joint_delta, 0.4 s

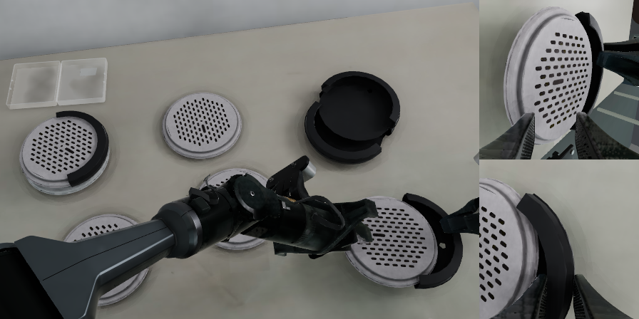R joints -49 105 -48 32 62 -84, 222 -402 56, 19 54 -82, 27 -83 -49, 22. L joints -52 127 -87 -73 30 4, 208 -225 100, -5 -77 -64, -5 -64 77, 32. Camera 7 -28 709, 50 -8 -86, -16 -99 0

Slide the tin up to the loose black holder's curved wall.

R498498499498505505478 L502502500507501494501
